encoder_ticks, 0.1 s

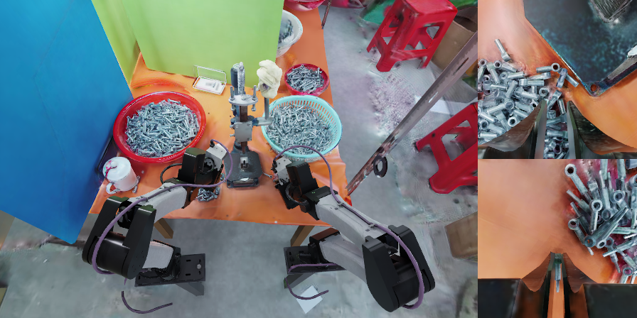R joints 19 58 18 -14 -3 -7, 206 -155 23, 53 23 -81, 44 -90 3, 6. L joints -22 79 28 9 12 11, 290 81 48, 60 -46 -66, -61 -79 0, 19. Camera -154 24 894, 52 -3 -85, -7 -100 -1
2264,2709,2252,1884,2015,1971,6,1794,2944,2362,2148,2179,2168,19

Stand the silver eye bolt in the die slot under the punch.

2264,2709,2252,1884,2015,1971,0,1794,2941,2360,2163,2180,2168,20
